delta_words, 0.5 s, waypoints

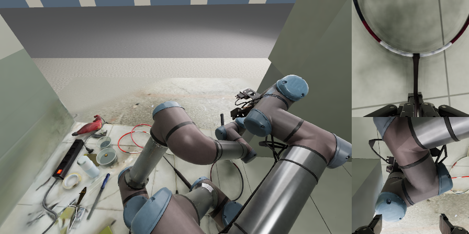R 335 495 483, 0 88 47, -100 -2 4, 88. L 366 876 541, -5 100 4, -98 -5 17, 7. Camera 913, 2 72 70, 100 -2 0

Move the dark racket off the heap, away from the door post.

L left 1 down 17 open 21
